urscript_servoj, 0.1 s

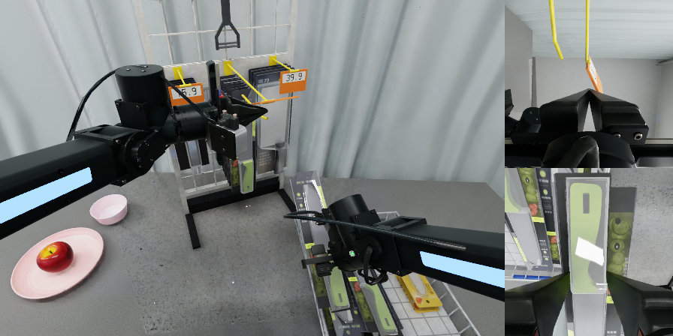R joints 16 75 33 -20 5 9, 277 -186 182, 47 6 -88, -11 99 1, 42. L joints -22 87 72 12 50 91, 358 -32 517, 31 -95 -2, 2 -1 100, 0. Camera -57 3 709, 80 -4 -60, -6 -100 -1
servoj([0.2857, 1.3037, 0.5741, -0.3552, 0.0793, 0.1601]) # right
rq_move(132) # right
servoj([-0.3855, 1.5223, 1.2637, 0.2173, 0.8742, 1.5872]) # left
rq_move(255) # left

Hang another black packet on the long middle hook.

servoj([0.4108, 1.1000, 0.3967, 0.0260, 0.1574, 0.2284]) # right
rq_move(255) # right
